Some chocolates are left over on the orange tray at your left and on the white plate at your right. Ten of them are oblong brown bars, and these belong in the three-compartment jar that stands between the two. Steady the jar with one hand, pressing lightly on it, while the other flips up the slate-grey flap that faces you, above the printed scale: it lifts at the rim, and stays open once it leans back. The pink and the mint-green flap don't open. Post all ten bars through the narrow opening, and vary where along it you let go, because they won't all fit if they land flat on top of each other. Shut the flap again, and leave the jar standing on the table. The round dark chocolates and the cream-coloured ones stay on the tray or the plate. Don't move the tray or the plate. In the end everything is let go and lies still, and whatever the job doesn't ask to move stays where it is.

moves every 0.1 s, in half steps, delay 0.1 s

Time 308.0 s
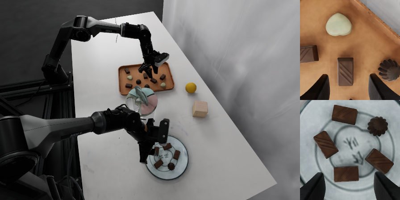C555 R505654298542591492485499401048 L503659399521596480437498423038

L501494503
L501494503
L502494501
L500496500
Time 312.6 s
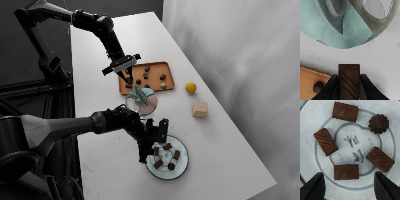C555 R505655298542591492485499401048 L475629363532591475410521461019

L476464430506514489490
L485466446504512489490
L503472448504510489490
L515480450504510489490
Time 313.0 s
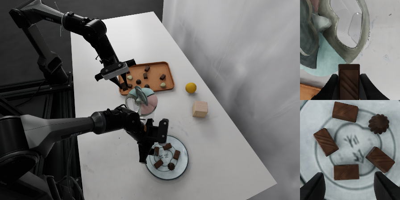C555 R505655298542591492485499401048 L472627352533591475408525470019

L520486450504510489490
L520496456503508491490
L519496469503504492490
L521496476503502492490
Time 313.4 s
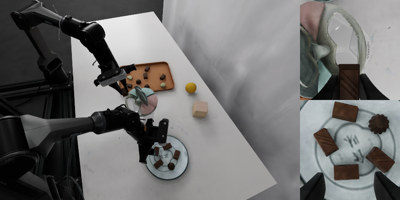C555 R505655298542591492485499401048 L474626344535590474407529476019

L521496482503502492490
L520498484503502492490
L520498486502502494490
L520498486500502494490
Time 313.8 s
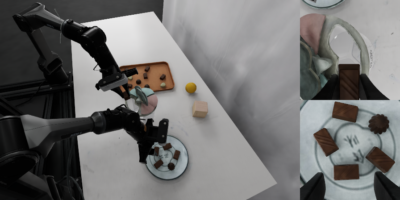C555 R505655298542591492485499401048 L476627341536590475407531479019

L519496488500502494490
L517496487500502494490
L514494490502502494490
L512492496502502494490
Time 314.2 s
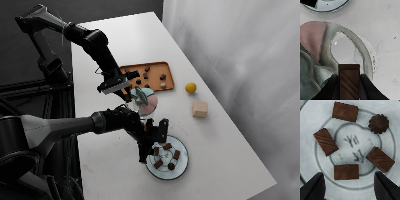C555 R505655298542591492485499401048 L477628339536590474407531479019

L511490500
L510490501
L508490501
L508492501
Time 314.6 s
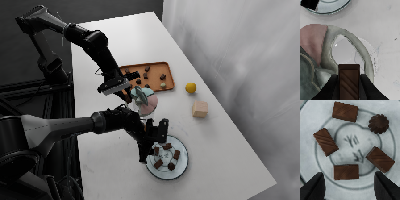C555 R505655298542591492485499401048 L478628339537589474408532480019

L506492502
L504496501
hold
hold
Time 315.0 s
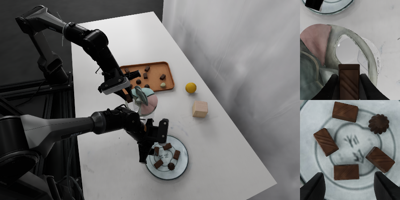C555 R505655298542591492485499401048 L478627339538589475408534480019

hold
R504512501 L502504501
R507524505500498500500 L503508499
R509550505500496500500 L504518499
R511570506500494500500 L502530501
R507566505 L499534502
R506552502 L497532503
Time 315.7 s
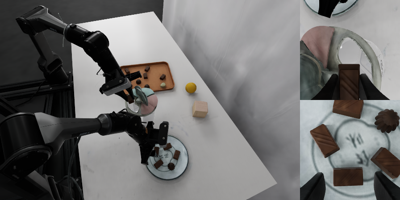C555 R506665299541591493488498401048 L480630339539588474408535480019

R504528501 L497522503
R504512501 L495514502
R504502501 L495512502
L495510502
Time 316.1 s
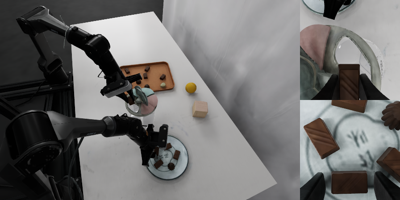C555 R506668299542591493488498401048 L480631339539588474408535480019

L495510502
L495510502
R502500501500500500477 L495508502501502503514
R502500501500500500477 L497506501499502502512
R502500501500500500487 L499502502499500502508
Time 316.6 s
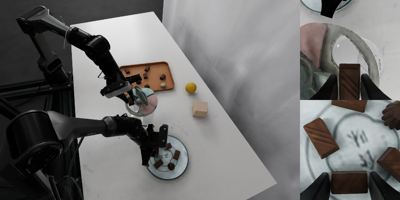C555 R506668299542591493488498401035 L479632339538589475408534481030

R502498501500500500491
R503500499500500500491
R502500501500500500491
R500482500 L492480506
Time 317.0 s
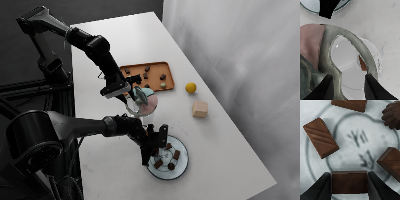C555 R506668299542591493488498401035 L479632339538589474408534482030

R500462500500498500490 L483458511499496502500
R493444502499488502490 L470456536496490505500
R489430502497478501490 L461452558492482504500
R484428503497474501490 L457460574490478505500
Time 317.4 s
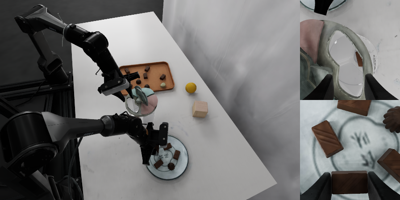C555 R506662300541591496494498400035 L476628343538589474408532478030

R477432505497472503490 L479486579491476507523
R470432507497470503490 L503504582491478507523
R466434507497468503490 L520516583493478508513
R472448507497476501490 L517512561494486504500
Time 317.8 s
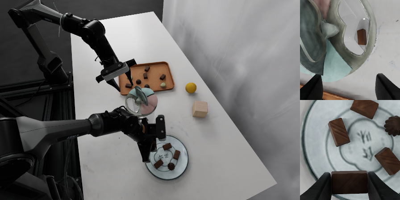C555 R502653301540592501511496401035 L475628356537590475411526463053

R471450511498476499490 L528512554494486504500
R465448515498474499490 L538520556492484504500
R458442517498470499490 L548526561492482506500
R463454515498476499490 L544516551495486502500
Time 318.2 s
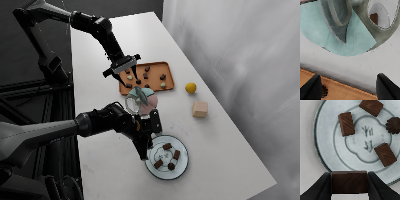C555 R498647302539592504522495403035 L478631364536590475413522455053

R464454519500476500490 L547514548496486501500
R462452523500474500490 L550514551493484502500
R457444527498468499490 L556520558492482504500
R465454522498474499490 L546516550493484502500
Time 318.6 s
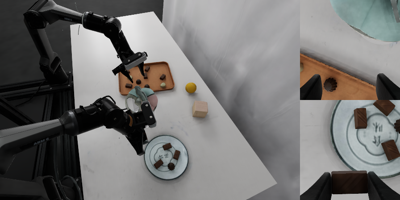C555 R492639305538592509537494407035 L487636374536590476419517445053

R467458529498474499490 L544518549495486502500
R467460539501472498490 L546520550494484504500
R466456548501470498490 L554522557492482506500
R472464539501476498490 L539518547494486506500
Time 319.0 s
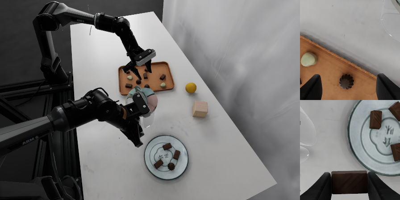C555 R488634310536592514551493414035 L495640382537590476424514437053

R475468542501476498490 L539520547494484506500
R477472549499474496490 L542522551494482506500
R475470559499470496490 L550526558491480507500
R479478548499474497490 L537522547494484506500
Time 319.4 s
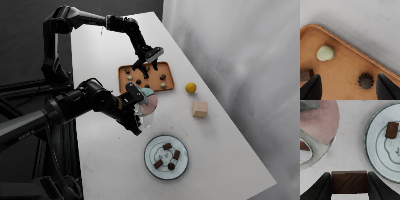C555 R485629318536591519562492422035 L503645391536590477430510429053

R482486545498476499490 L535522546494484506500
R486490546498476499490 L537524547492482506500
R485490548499476497490 L540524548491482507500
R487492544499478497490 L535524546493484508500
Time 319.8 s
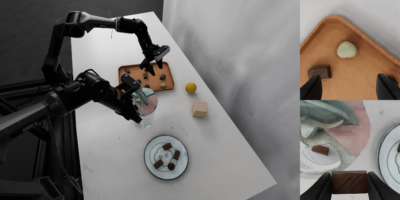C555 R484628325535591523571490431035 L510650398536590477437506423053

R487492536499484497490 L527522537494486506500
R490494528501488498490 L520518528494488504500
R492494523500490500490 L516514522497490503500
R494494517500490500490 L511510517497492503500
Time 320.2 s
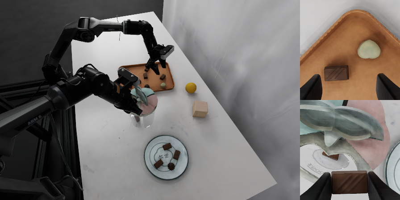C555 R483628330534591525576489436035 L514655404536591477443502418053

R492494516500492500490 L508506513497494503500
R491494514500494500490 L506504513
R491494514502494501490 L506504513497496503500
R492496512500494500490 L506504513
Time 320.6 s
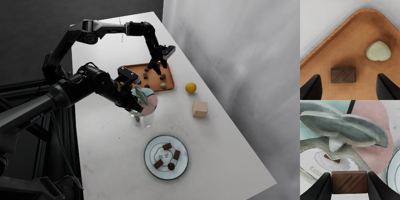C555 R483627332534590526578488438035 L516657405535591477445501417053

R494496513500494500490 L506504513497494503500
R494496511 L501500509
R493494508 L499496504
R494494506 L497494503
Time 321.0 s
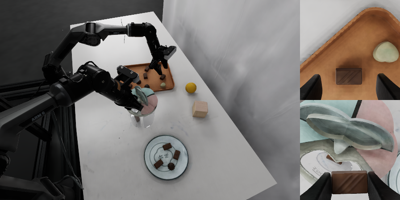C555 R483627333534590526579488440035 L517659407535591477447499415053

R494494506 L497492501
R494496504 L497492501
R492496504 L497492501
R495498502 L499494504
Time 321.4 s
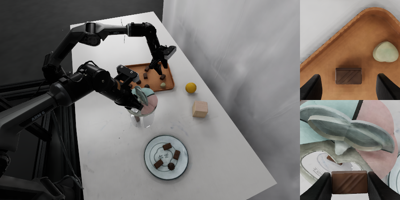C555 R483627333534590526579488440035 L517658407535591477447499415053

R496498501 L499494502
hold
hold
hold
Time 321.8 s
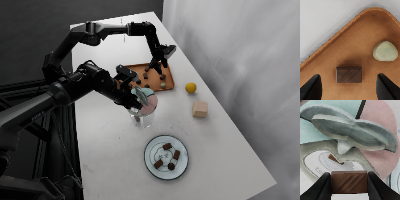C555 R482627333533591527579488440035 L517658407535591477447499415053

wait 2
R502502501 L503512499
R504506501 L505524498502502501500
R506518502500504500490 L508550496
R508528503 L510572495503504499500
R508532503 L510570497
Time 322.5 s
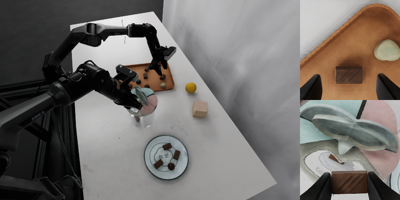C555 R482628334533591527579489440035 L517663407534591477447498415053

R506532502 L506562496
R506524502 L504536495
R504516499 L504518495
R504514499 L505508493
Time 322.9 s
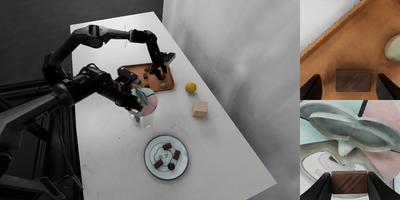C555 R482630334533591527579489439035 L517670408534591477447498415053

R504512499 L504506495
R504512499 L502506494
R504512499 L503506492
R503510499 L502506494
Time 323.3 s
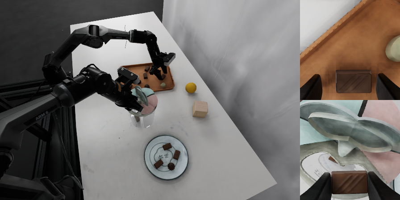C555 R482631334533591526579489439035 L517670408534591477447499415053

R503506499 L502502494
R500502500500502500514 L501502498500500500472
R500500500500502500512 L500502500500500500472
R500500500500502500508 L500502500499500502484
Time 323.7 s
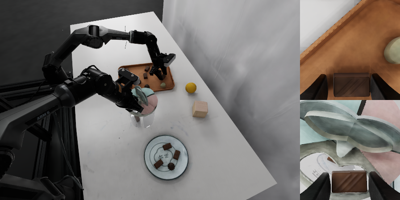C555 R483632334534591526578489439046 L518670407534591477446499416034

L500500500499500502492
L500500500499500502492
L498500499499500502492
R504482495 L494484498
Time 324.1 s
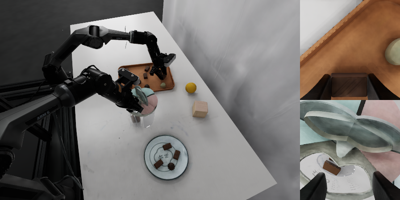C555 R483632334534591526578488439046 L518670407535591477446500416034

R506464487499502502500 L493468495
R516456474499514504500 L480446485497490501490
R524454462500524506500 L471424475498480499490
R523460457502528507500 L469418472499476497490
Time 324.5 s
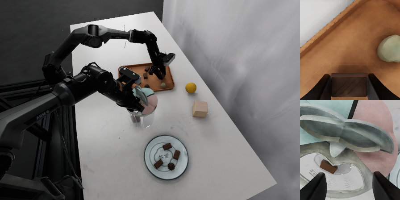C555 R485628331534591523575489435046 L514666404533592477449496414034

R526470456504530506500 L467424467499474496490
R528480455504530506500 L459436465501472496490
R533484454504532506500 L452440462501470496490
R523486466503522503500 L469454474502478494490
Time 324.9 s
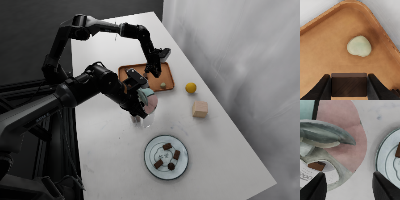C555 R490626325534592518564491424046 L507656397535592481462496408034

R524492468503524503500 L467456474500478494490
R528500467501526503500 L458456468500474494490
R537504462501530503500 L447452463499470496490
R528504469501522503500 L466458471500478494490
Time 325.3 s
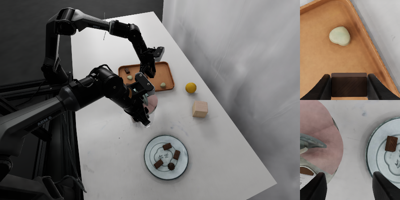C555 R494627320535592515553493416046 L500650391537592485474495404034

R530508470501524503500 L466458469498478493490
R533512471501526503500 L459460467498476493490
R541518468501530503500 L448456461498470493490
R532512475502522501500 L464462470501478492490
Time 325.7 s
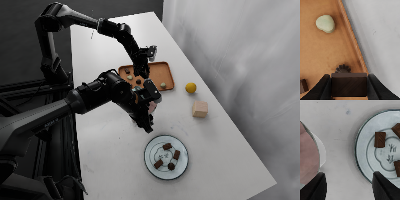C555 R498630315535593510542494409046 L492645384540591489486494401034

R535510478503522499500 L464462470499478491490
R539512480503524499500 L457460466499476491490
R545520473503530499500 L449456459497472490490
R534512480503522499500 L464462469499480491490
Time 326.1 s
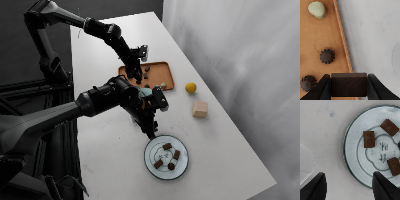C555 R503634312535594505530494405046 L484640377542591494499494400034

R536510481503524497500 L467462467497480490490
R539512480503526497500 L463462462497478490490
R547518476503530497500 L451458451497472490490
R536510483503522497500 L463466466498478493490
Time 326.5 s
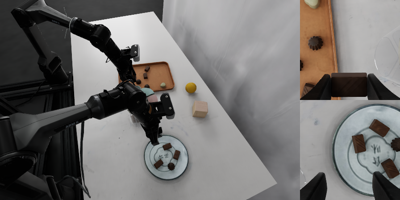C555 R508638308535594500516494402046 L478635369546589497510491401034

R536512483502522494500 L468468464498478495490
R538514482502526494500 L470468453498478495490
R547520476504530495500 L466464439496472492490
R536512481503522497500 L479464457497478490490
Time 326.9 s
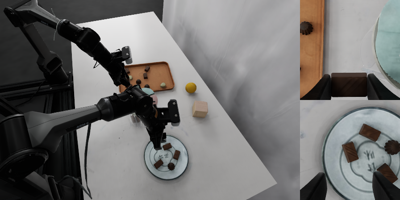C555 R513642305536593496503494400046 L473632360547588502522490403034

R536512481504522495500 L495466454495478490490
R537514479502526494500 L507468443495476490490
R545520475503532492500 L512470430495472490490
R534512480502522494500 L509482450498480493490
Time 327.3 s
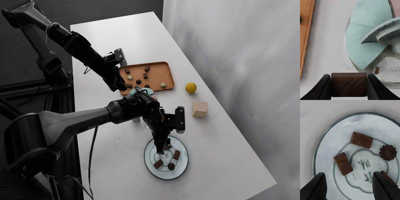C555 R517646302536593491490494401046 L472627350551586504533485407034

R534514482502522494500 L518490460498482493490
R533514484503522492500 L527492465500482494490
R534516482505524493500 L531494464498482493490
R531514483505520493500 L526494469500484494490
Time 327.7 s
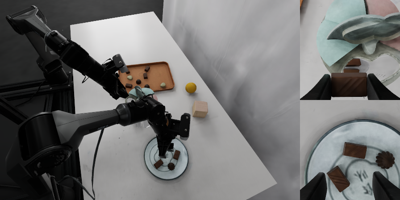C555 R521650300537592487478495403046 L475627342552585507541483410034

R526506486502516494500 L520494479500488494490
R523504489502514494500 L518494485502490494490
R520504490502514494500 L518494490502490494490
R518506491502512494500 L518494491502492494490
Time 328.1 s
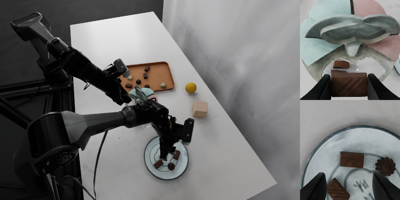C555 R523653298537592485470496405046 L478627337553584509546481413034

R518506491501512496500 L517494493500492494490
R518506491501512496500 L515494493500492494490
R516506491501512496500 L515492493501492496490
R514502490501510496500 L515492495501494496490
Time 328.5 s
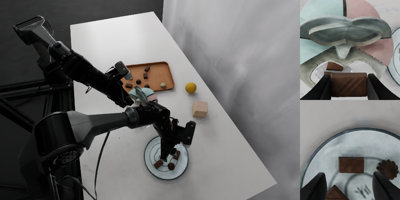C555 R525656297537591483465497406046 L480628335554584510548479415034

R513498492501506496500 L510492501503496497490
R511494493 L507494505
R510492495 L504494506
R508492496 L504492506
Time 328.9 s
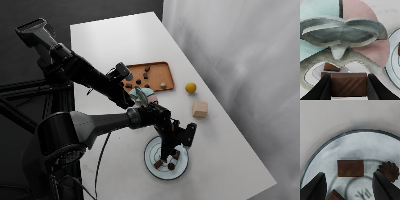C555 R525657297537591483463497407046 L480628334553584511549480415034

R508492496 L504492506
R508492496 L504492506
R508492496 L505494504
R505494498 L503494503
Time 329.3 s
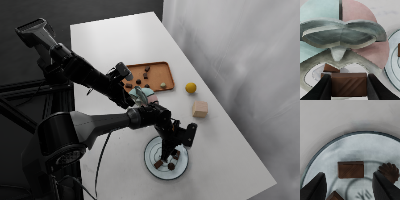C555 R526656297538591483463498407046 L481627335554583512549480415034

hold
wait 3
R501512496 L499506502
R505524493 L501510504
R507548492 L500524506
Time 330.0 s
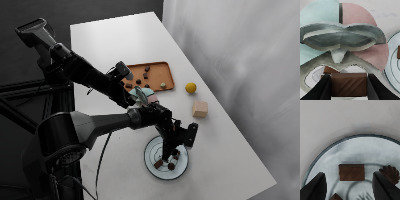C555 R527656296538591482462498407046 L481627335555583513550480416034

R506570494 L500534506500498500490
R501570496 L502530505
R499560497 L504522501
R496534499 L504514499
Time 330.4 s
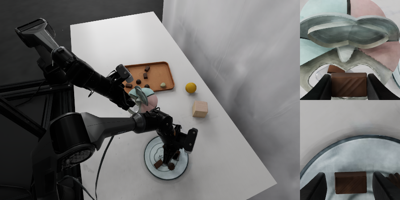C555 R528666295538591482462498407046 L480632336554583514551481416034

R496518499 L504508499
R496510501 L504504501
R496508499 L502504501
R494508498 L502504501
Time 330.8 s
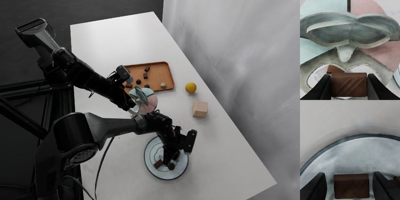C555 R528667295539590482462498407046 L481632336554583514551481416034

R494508498 L502504501
R494506500500498500480 L502502501498500499514
R496504501500500500480 L502500501500500500512
R500500500500500500489 L502498501500500500508
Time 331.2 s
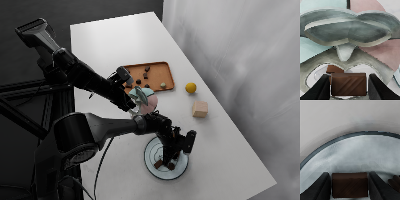C555 R528668295539590482463498407035 L481633336554583513550480416045

R499500502500500500491
R497500501500500500491
R499500502500500500491
R497482501 L494486504
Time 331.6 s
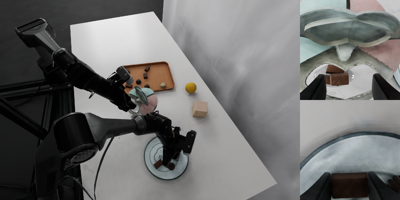C555 R528668295539590482462498407035 L481633336554583513550480416045

R495466502500498500490 L488474509
R484440509501492503490 L473472522503506503500
R474418519504486501490 L458476536506514506500
R471416522504484501490 L449488542507516511500
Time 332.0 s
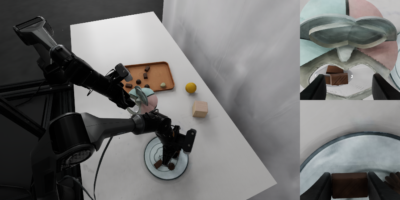C555 R526662296539591484465499406035 L478629338555583512547481414045

R463420527504482501490 L452506547508518513494
R453426530503480503490 L456516548506520513494
R446426534503480503490 L458522549506522513500
R457448525503486503490 L470516532503516510500
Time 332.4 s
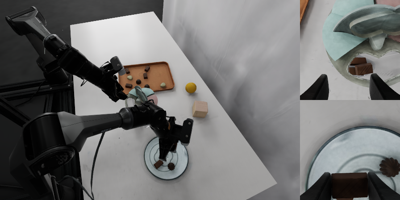C555 R522651300540591490474501404035 L471630345551585511541488410040

R453452526503486503490 L478518533503516510500
R446450528502484505490 L482522540503520510500
R439440536503480503490 L480528552503522510500
R452452528503486503490 L485522537502518507500
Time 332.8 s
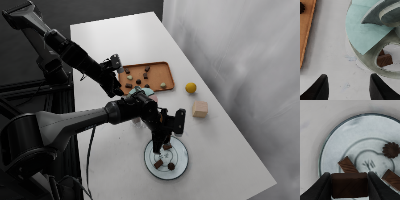C555 R514642305540592496483503401035 L467634354547588509531493405040

R450454529504486501490 L491522537502518507500
R446452532504484501490 L498524542501520509500
R438442538504480501490 L499528552503522510500
R450454527501484503490 L499520538502516507500
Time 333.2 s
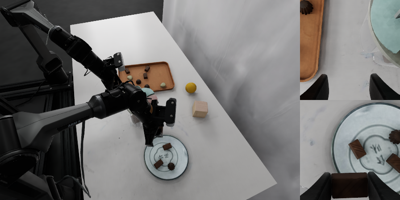C555 R508636309540592500490504401035 L466637360544590506523496403040

R451458532502486501490 L500522536502518507500
R448454541504484499490 L503526539500520506500
R440446551507482498490 L504532548501524509500
R454454541507486498490 L503522535500518506500
